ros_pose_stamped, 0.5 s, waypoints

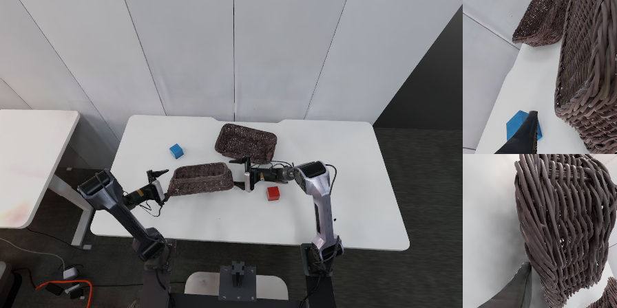R 351 29 100, 20 94 -26, 68 6 73, 96. L 299 314 107, 67 -65 -37, -64 -26 -72, 92. Camera -182 9 1105, 53 3 -85, 2 -100 -1
right_pose: {position: {x: 0.3509, y: 0.0294, z: 0.0999}, orientation: {x: -0.354, y: -0.711, z: -0.588, w: 0.153}}
right_gripper: {position: 0.0964}
left_pose: {position: {x: 0.2988, y: 0.3137, z: 0.1066}, orientation: {x: -0.558, y: 0.609, z: -0.562, w: 0.032}}
left_gripper: {position: 0.0920}

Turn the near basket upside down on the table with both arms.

right_pose: {position: {x: 0.3491, y: 0.0330, z: 0.0922}, orientation: {x: -0.361, y: -0.715, z: -0.580, w: 0.151}}
right_gripper: {position: 0.0989}
left_pose: {position: {x: 0.2951, y: 0.3164, z: 0.0931}, orientation: {x: -0.558, y: 0.630, z: -0.539, w: 0.035}}
left_gripper: {position: 0.0992}
